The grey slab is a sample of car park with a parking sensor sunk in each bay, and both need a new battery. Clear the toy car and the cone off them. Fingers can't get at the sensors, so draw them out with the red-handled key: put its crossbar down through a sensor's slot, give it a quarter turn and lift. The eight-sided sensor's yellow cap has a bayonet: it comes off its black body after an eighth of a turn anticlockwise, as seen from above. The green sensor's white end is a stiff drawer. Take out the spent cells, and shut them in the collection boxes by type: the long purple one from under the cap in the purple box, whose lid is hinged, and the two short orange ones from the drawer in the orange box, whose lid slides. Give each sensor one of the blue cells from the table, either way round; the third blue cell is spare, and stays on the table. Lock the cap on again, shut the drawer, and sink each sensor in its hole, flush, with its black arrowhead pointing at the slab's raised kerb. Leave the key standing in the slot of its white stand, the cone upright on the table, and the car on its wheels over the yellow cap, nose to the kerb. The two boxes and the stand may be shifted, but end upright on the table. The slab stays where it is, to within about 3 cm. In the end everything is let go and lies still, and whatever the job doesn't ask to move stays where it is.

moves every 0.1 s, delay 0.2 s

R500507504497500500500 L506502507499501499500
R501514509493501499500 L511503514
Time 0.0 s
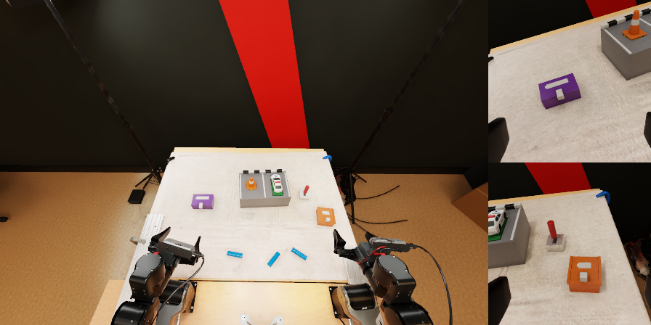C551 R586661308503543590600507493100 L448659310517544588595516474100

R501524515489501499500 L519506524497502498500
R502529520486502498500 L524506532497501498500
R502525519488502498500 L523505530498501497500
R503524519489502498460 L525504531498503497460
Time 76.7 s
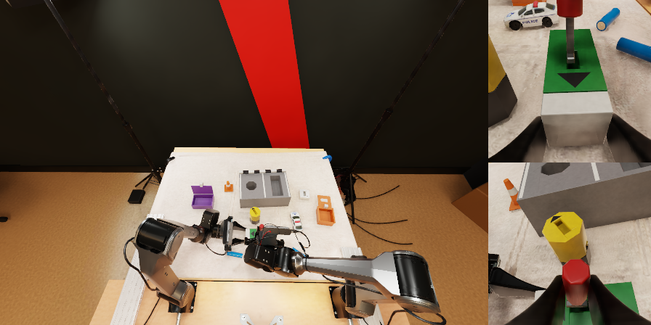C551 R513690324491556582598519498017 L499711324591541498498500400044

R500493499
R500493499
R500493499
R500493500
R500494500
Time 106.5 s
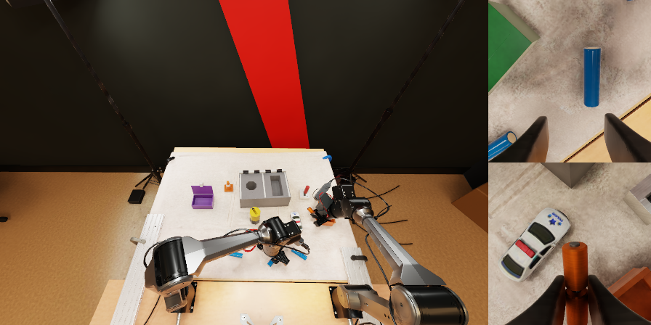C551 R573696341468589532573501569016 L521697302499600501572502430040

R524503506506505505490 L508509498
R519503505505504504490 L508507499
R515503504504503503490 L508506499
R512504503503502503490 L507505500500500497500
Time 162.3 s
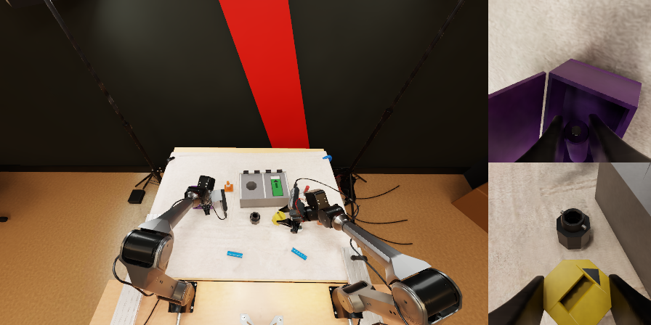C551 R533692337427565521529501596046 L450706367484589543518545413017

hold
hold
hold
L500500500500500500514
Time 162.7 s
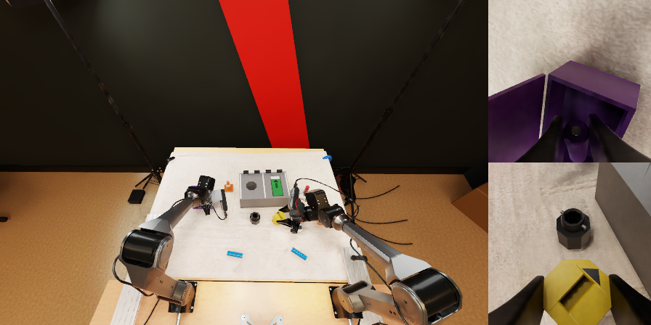C551 R533692337427565521529501596046 L450707367485589543518545412017

L500500500500500500510
L500500500500500500507
hold
hold
hold
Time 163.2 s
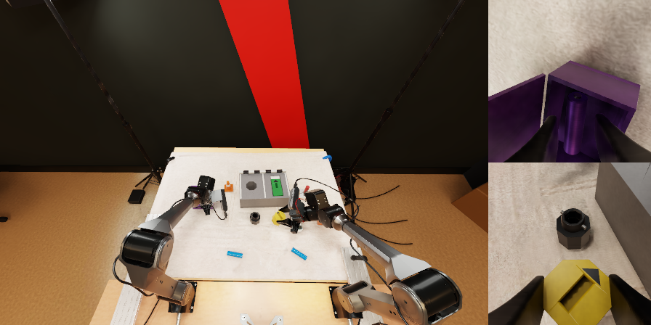C551 R533692337427565521529501596046 L450707367485589543518545412027

L502492496
L503484492
L505472488500499499500
L507463485499498497500
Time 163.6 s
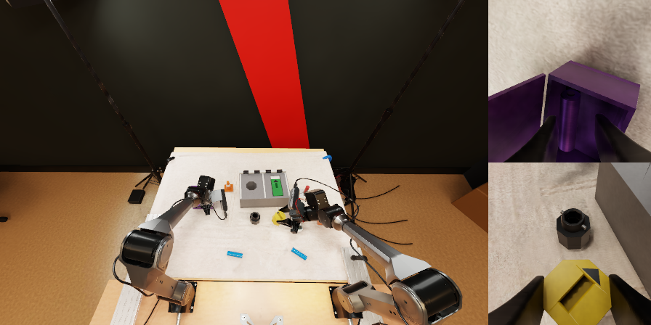C551 R533692337427565521529501596046 L450706367485589543518545412027

L506465494496497493500
L505469505495496489500
L503474514493494485500
L500479517492492483500
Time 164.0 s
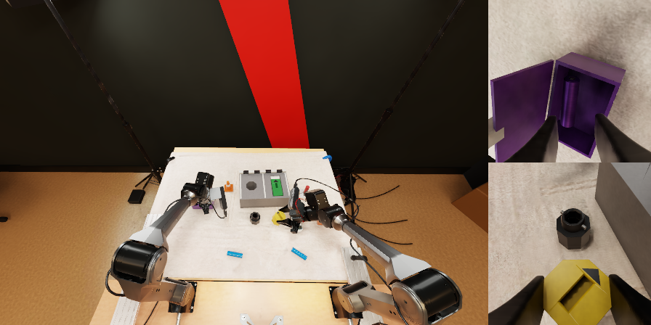C551 R533692337427565521529501596046 L452696364487591540520542412027

L499483518491492481473
L499485518491491480473
L500488519492491480486
L501491521492490480500
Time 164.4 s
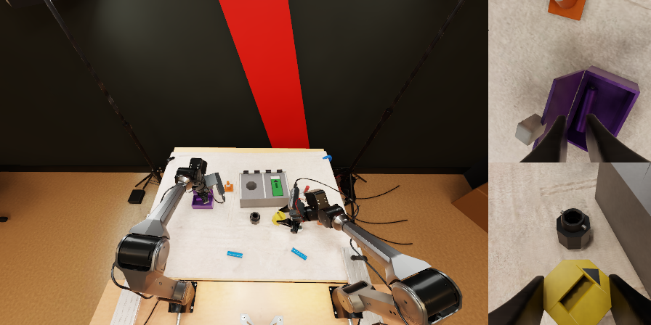C551 R533692337427565521529501596046 L452689371502594533534530411007

L501496523493490479500
L502499524494489479500
L502503521495489480500
L502506519496490482500
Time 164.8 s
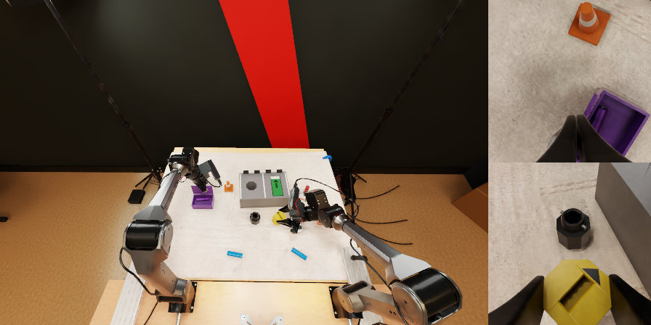C551 R533692337427565521529501596046 L452687379519594527548515413000

L502515506497493487500
L502524496498495492500
L502517481499497496500
L502508470
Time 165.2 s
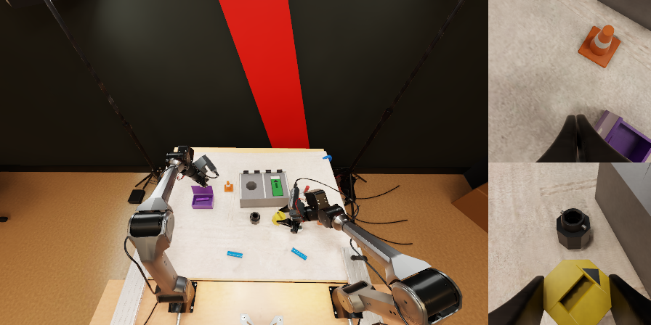C551 R533692337427565521529501596046 L453690383533591525558501418000

L500505461
L499508458
L498514464
L498516472
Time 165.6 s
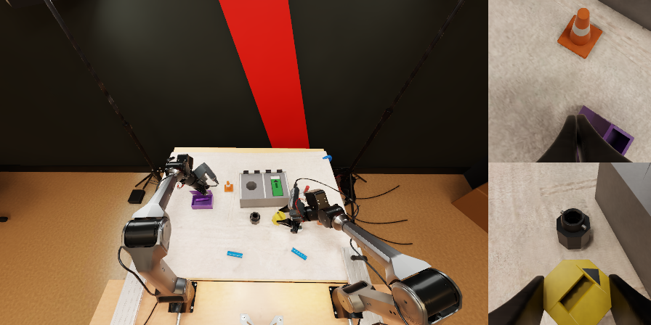C551 R533692337427565521529501596046 L453693376535590525558500419000

L499515480
L499509489
L499508493
L499508495
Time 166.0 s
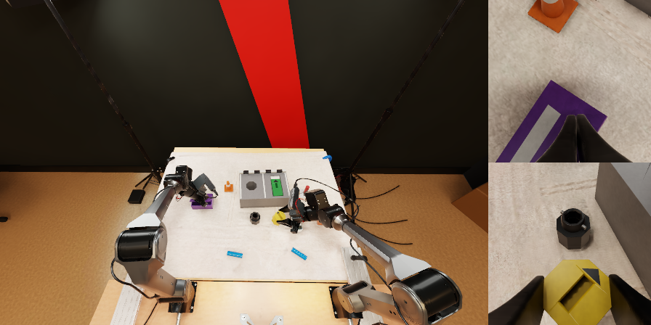C551 R533692337427565521529501596046 L453699365535591524559499419000

L499508495
L499508495
L499507496
L499507497
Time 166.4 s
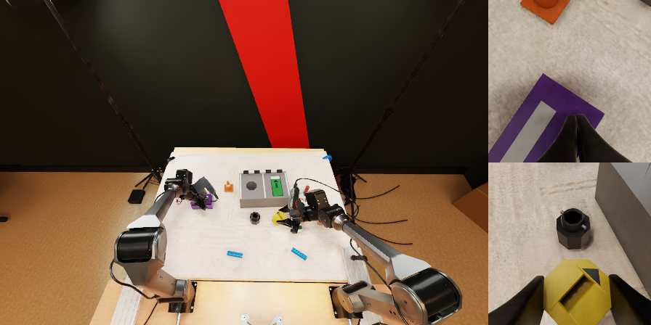C551 R533692337427565521529501596046 L453702363535591524559499420000

L500506498
L500506498
L500506498
L500505498
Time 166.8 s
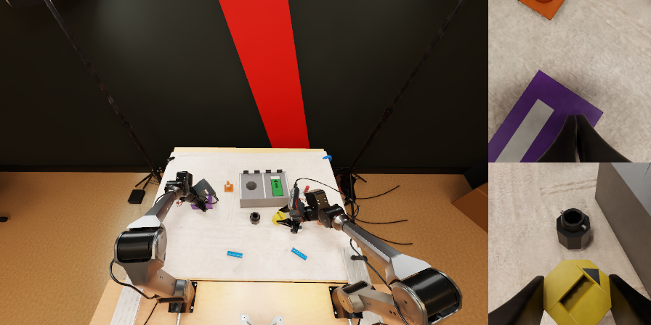C551 R533692337427565521529501596046 L453704362535590525560500420000

L500504498
L500504498
L500504498
L500503498
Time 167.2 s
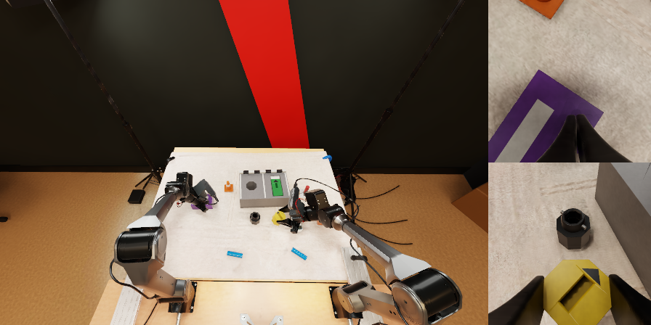C551 R533692337427565521529501596046 L453705362535590526560500420000

L499502498
L499502499
L500502498
L500501499
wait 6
L499492499498503502500
L499482498496505504500
L505475491494510509500
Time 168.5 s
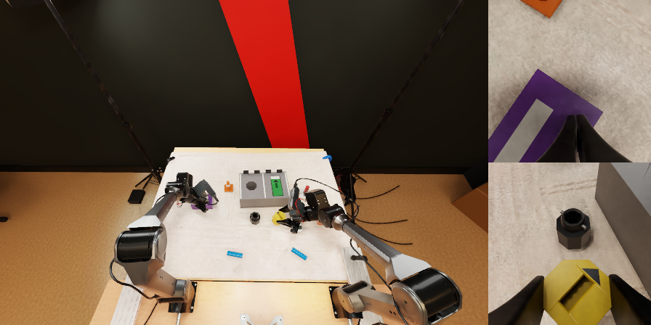C551 R533692337427565521529501596046 L453705362535590525560500420000

L512470487493514513500
L522477479494515514540
L528483474495515513540
L526489475497513511529
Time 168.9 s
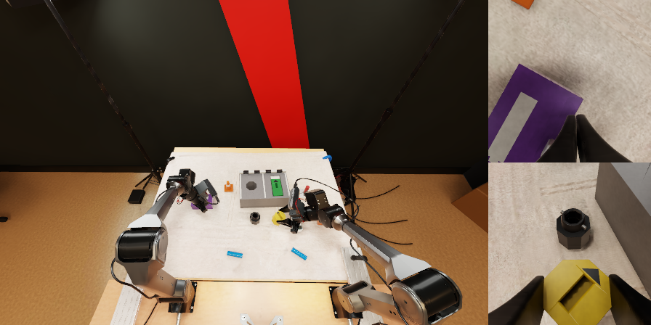C551 R533692337427565521529501596046 L454701358528595513551497414005

L526493473497512511509
L527495469497512512500
L526495471497511512500
L526495470497511512500
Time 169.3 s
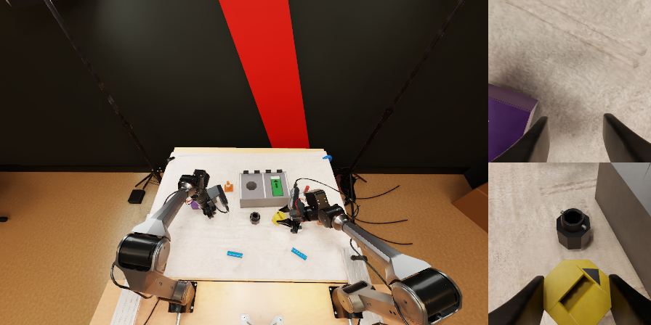C551 R533692337427565521529501596046 L461700350518598506539498408038

L527495470498511512500
L525495471498510511500
L525495470499510512500
L526495469499511512500
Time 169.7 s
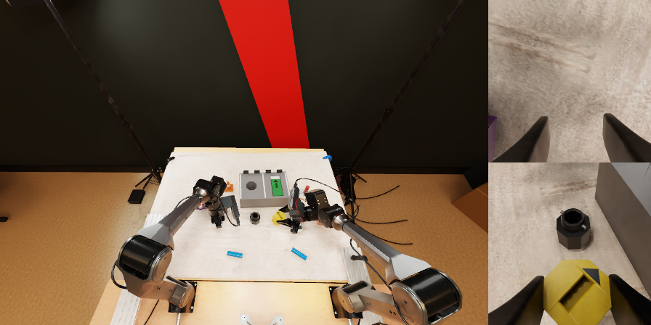C551 R533692337427565521529501596046 L470701338503600499524498403038

L524495472499510511500
L525496471500510512500
L526497470500511513500
L525497472500510512500
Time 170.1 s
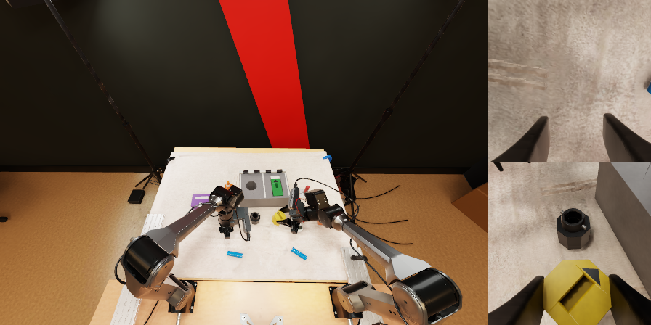C551 R533692337427565521529501596046 L478701328490599497511499401038

L527496473501510512500
L528495473502511512500
L527494475502510511500
L526494475503510511500
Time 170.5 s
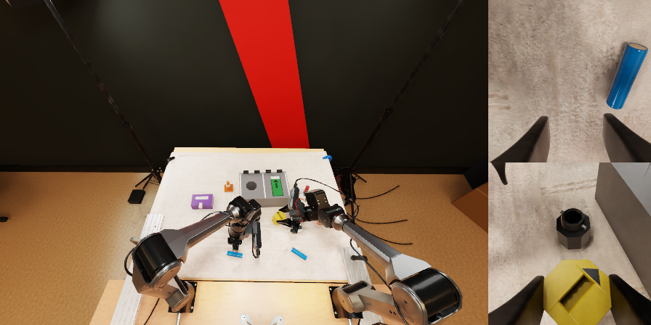C551 R533692337427565521529501596046 L485702317476597498498498400038

L524494478503509510500
L521495481503508508500
L517494485503506506500
L512498490503504504500
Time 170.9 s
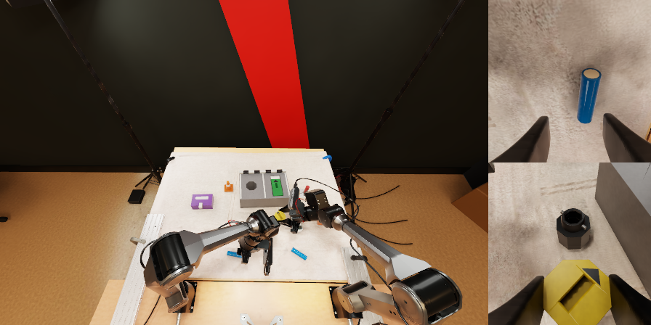C551 R533692337427565521529501596046 L492703308464593503487498401038

L508501494503503503500
L506503496502503502500
L505502497502502502500
L504502499
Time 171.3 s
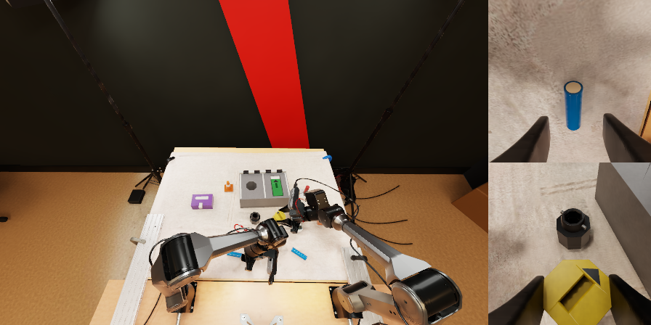C551 R533692337427565521529501596046 L494704304458591505482498402038

L502503501
L501503502
L501503502
L501503502
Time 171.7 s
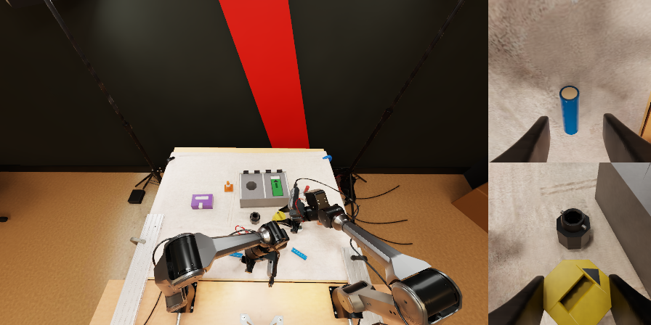C551 R533692337427565521529501596046 L494706304456590506481497402038

L502501502
L502499502
L503497502
L503497502
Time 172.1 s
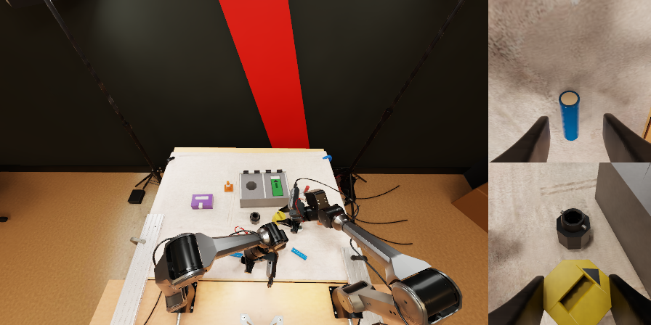C551 R533692337427565521529501596046 L494707304457590506481498402038

L503497502
L503497502
L503498501
L503498501
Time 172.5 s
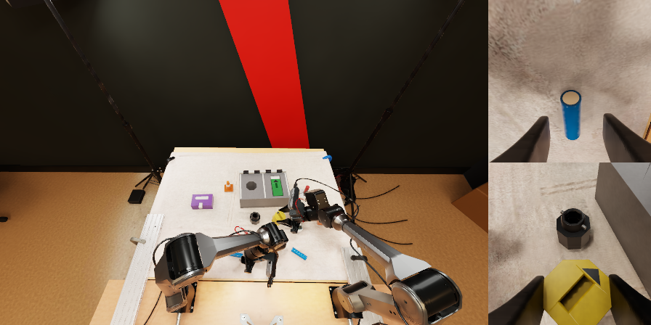C551 R533692337427565521529501596046 L493707304456590507481498402038

L503498500
L502498500
hold
hold
hold
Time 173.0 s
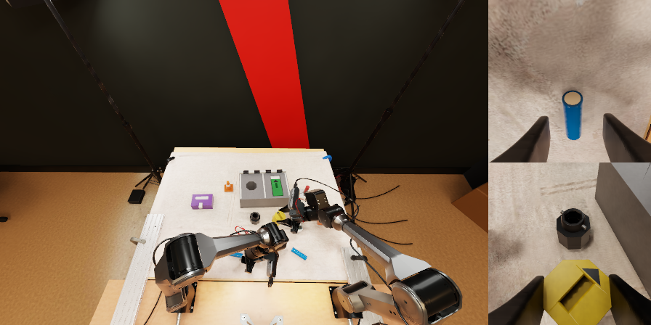C551 R533692337427565521529501596046 L494707304457590507481499402038

L497505501
L495511502
L493512502
L491513501
L490513501
L490513501
L491511501
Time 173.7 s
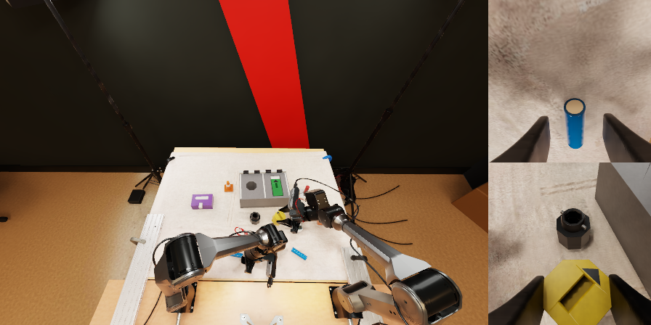C551 R533692337427565521529501596046 L494710304459591509481500402038

L491511501
L490512501
L490512500
L490512500
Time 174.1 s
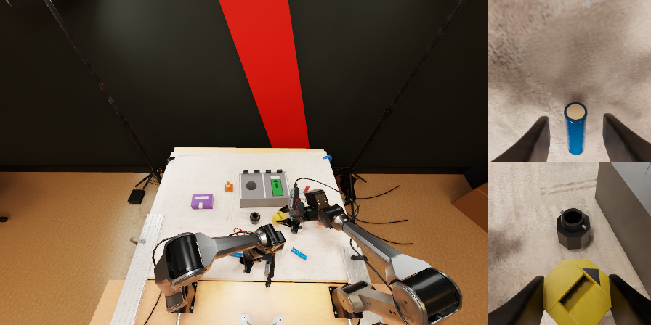C551 R533692337427565521529501596046 L493712305459591509481501402038

L491509500
L492507500
L492506500
L493506499
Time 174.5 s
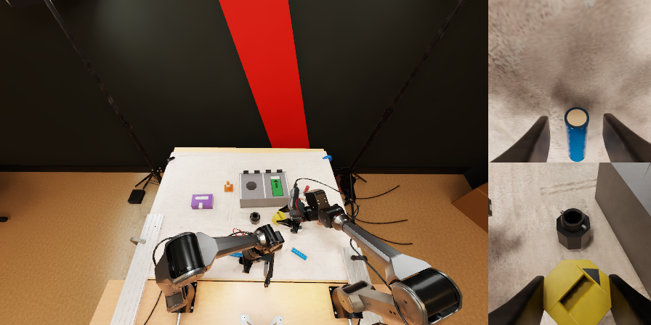C551 R533692337427565521529501596046 L492713305459591509481501402038

L493506499
L494505499
L496503500
L498501500
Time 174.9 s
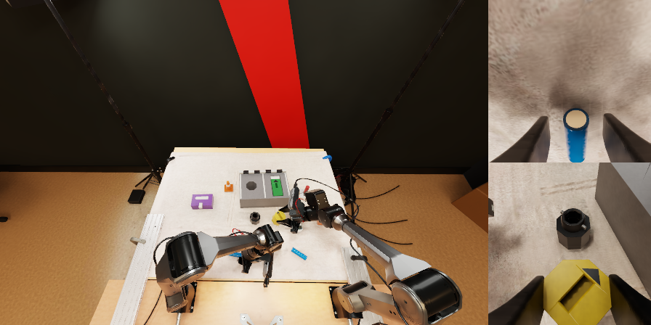C551 R533692337427565521529501596046 L491714305458590508481500402038

hold
hold
hold
L500500500500500500461
L500500500500500500461
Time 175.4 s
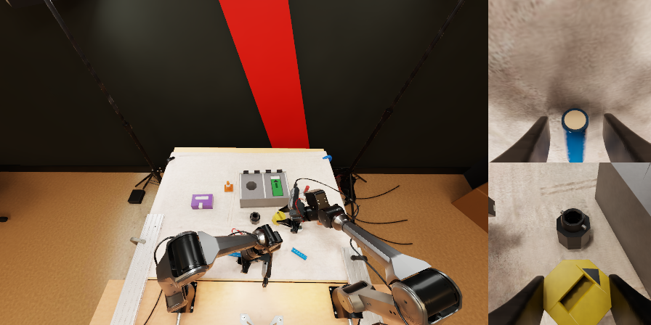C551 R533692337427565521529501596046 L490715305457590508481499402038

L500500500500500500475
L500500500500500500482
L500500500500500500483
L500500500500500500482
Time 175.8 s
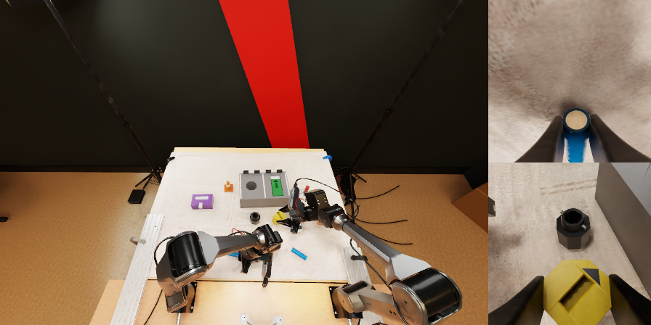C551 R533692337427565521529501596046 L490715305457590508480499402018

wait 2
L500491500500499499490
L500482500500499498490
L502475502499495492490
L504469504499492488490
L508469510499489483490
L511470513498487480490
L514472519498487478490
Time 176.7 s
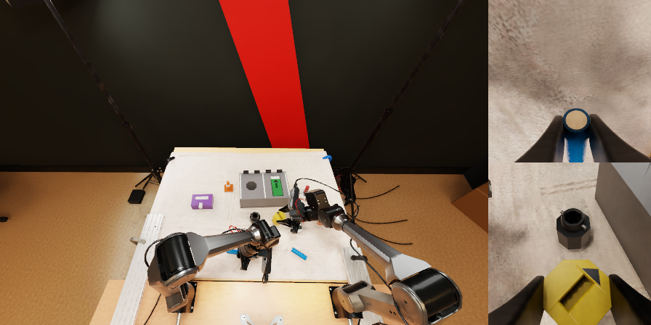C551 R533692337427565521529501596046 L490708307464593506486501401018

L519474524500487477490
L523475530502487476490
L525475532503487475490
L525475534504487475490
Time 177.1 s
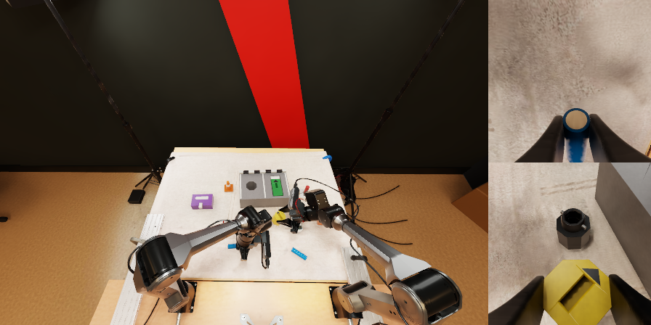C551 R533692337427565521529501596046 L493702312482598499501500400018

L525474534505486475490
L525473535506486475490
L525472535507486475490
L525471536508486475490
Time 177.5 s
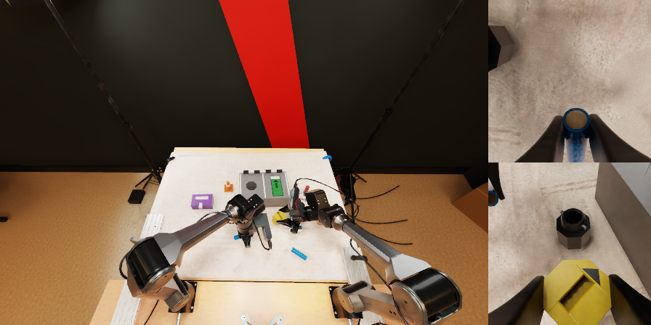C551 R533692337427565521529501596046 L498697322506600501516500401018

L525470536508486476490
L524470536509486476490
L523471534509486477490
L517476524507490482490
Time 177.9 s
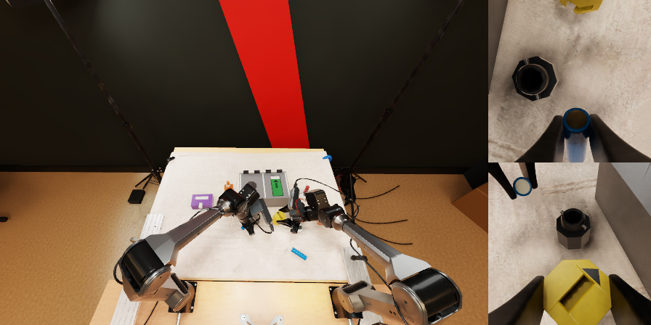C551 R533692337427565521529501596046 L505692333527596510532501405018

L515479520507491484490
L514481518506492486490
L514480519507493486490
L511482514505495489490
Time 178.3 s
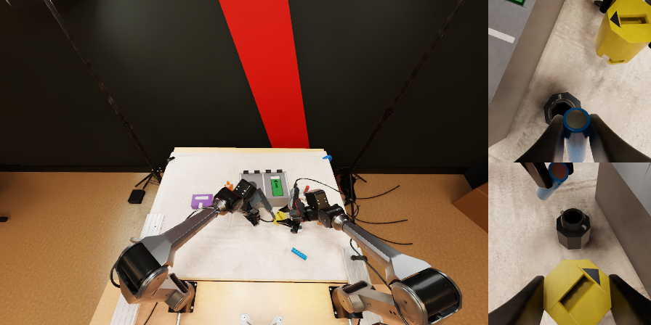C551 R533692337427565521529501596046 L510688341541589521543502410018

L509489510504496491490
L508494508503497492490
L508497507503497492490
L507495506503498494490
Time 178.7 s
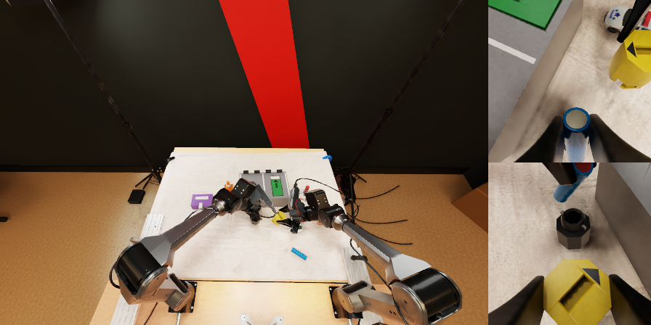C551 R533692337427565521529501596046 L512686345546584528549502413018

L506496504502499495490
L505499502501500496490
L505500502500500497490
L505501502500500497490
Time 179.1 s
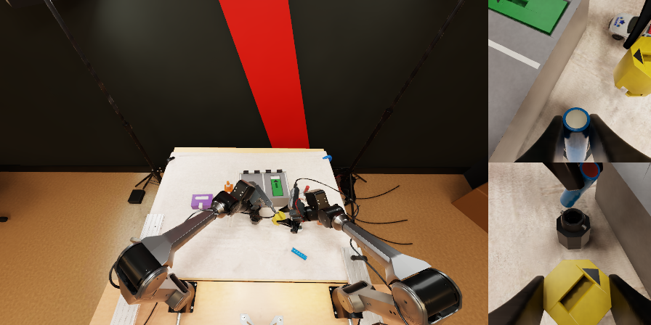C551 R533692337427565521529501596046 L513687346549582531550502414018

L505500502500500497490
L505498501500500497490
L505496501500500497490
L504495501500500497490
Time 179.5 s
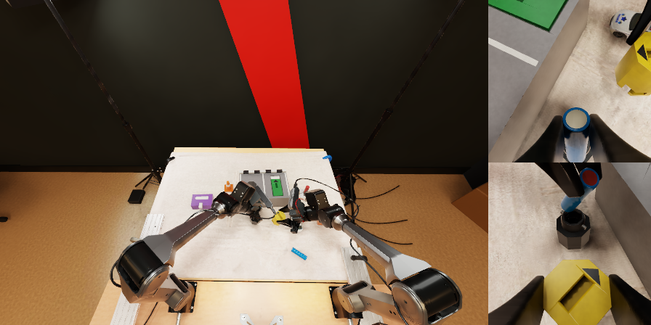C551 R533692337427565521529501596046 L513689346549582530550502414018

L504494502500500496490
L505494502501500496490
L504495501
L503496500
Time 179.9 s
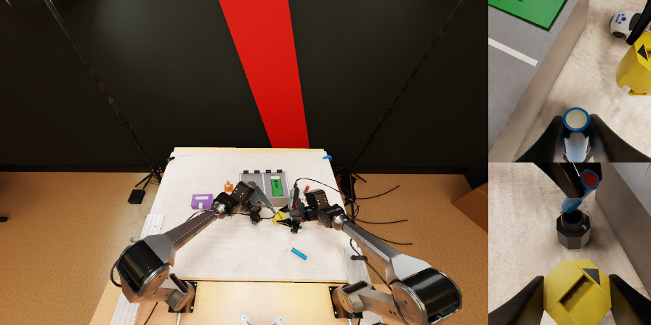C551 R533692337427565521529501596046 L513689346549582530550502414018

L501497500
L501498500
L501498500
L500498500
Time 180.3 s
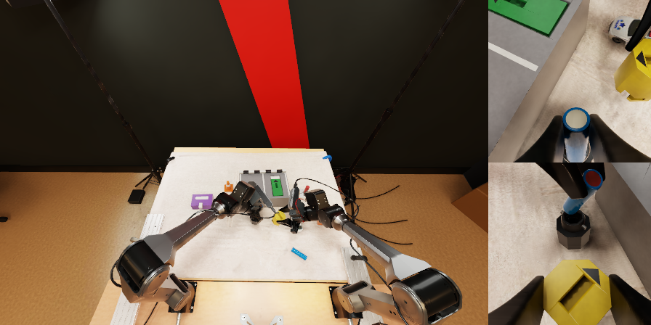C551 R533692337427565521529501596046 L514689347551581531551501414018

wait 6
L500504500499500501490
L501508500
L501512501
L500515501500499500490
L500515500503499495490
L499513500506500490490
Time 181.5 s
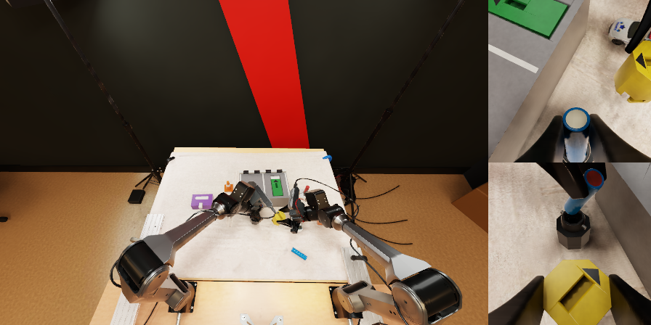C551 R533692337427565521529501596046 L514689347551580531551501414018

L497509499509500485490
L495502498511500482490
L494501497512500482490
L493501497511500484490
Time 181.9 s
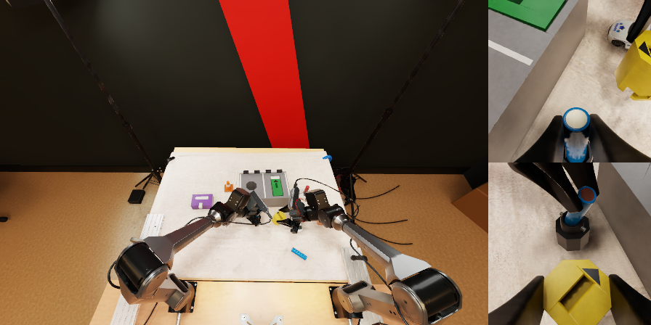C551 R533692337427565521529501596046 L513693346560571536551501414018

L495501498508500488490
L495501499507500490490
L496502499506500490490
L497503500505499492490
